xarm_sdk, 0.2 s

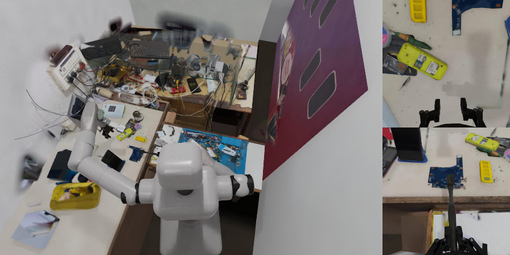R 308 170 76, 20 73 -65, 96 -29 -3, 12. L 468 492 104, 0 0 -100, -94 35 0, 35. Camera -193 -19 1330, 48 -2 -88, -6 -100 -1
right.set_servo_cartesian([307.8, 170.4, 76.5, -177.1, -49.5, 70.8])
right.set_gripper_position(141)
left.set_servo_cartesian([467.9, 492.4, 103.6, -179.9, 0.1, -110.2])
left.set_gripper_position(428)

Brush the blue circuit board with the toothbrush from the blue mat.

right.set_servo_cartesian([307.7, 198.9, 71.9, -180.4, -48.2, 75.2])
right.set_gripper_position(0)
left.set_servo_cartesian([468.0, 492.4, 103.7, -179.9, 0.1, -110.2])
left.set_gripper_position(441)
